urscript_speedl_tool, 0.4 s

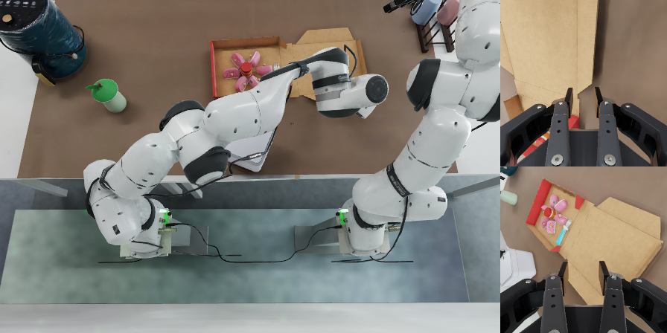R 457 863 788, -71 70 -7, 57 63 52, 39. L 284 1023 554, -11 90 43, 11 44 -89, 31. Camera 1131, 0 96 27, 100 0 0

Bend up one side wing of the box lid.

speedl(in_tool([0.000, 0.000, 0.000, 0.00, 0.00, 0.00]), a=5) # right
rq_move(142) # right
speedl(in_tool([0.003, 0.019, 0.034, 0.00, -0.01, 0.01]), a=5) # left
rq_move(165) # left
